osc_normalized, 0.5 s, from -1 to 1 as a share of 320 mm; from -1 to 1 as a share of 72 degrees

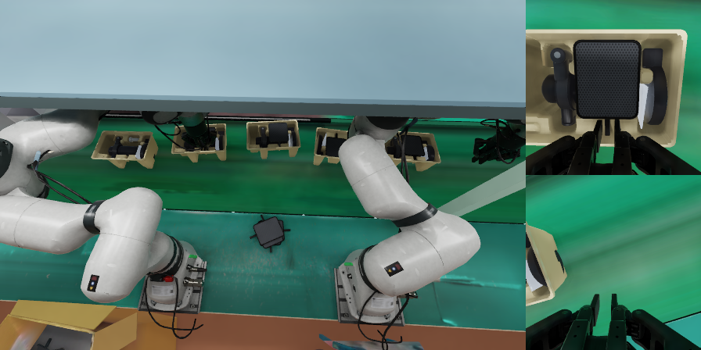R 379 -741 158, 0 0 -100, -34 -94 0, 20. L 435 282 104, -2 0 -100, 9 -100 0, 20. Camera -107 -3 919, 46 4 -89, 5 -100 -2

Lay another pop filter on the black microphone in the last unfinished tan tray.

[0.000, 0.000, 0.000, 0.000, 0.000, 0.000, 0.56, -0.002, -0.001, 0.118, -0.001, 0.001, 0.000, 0.56]
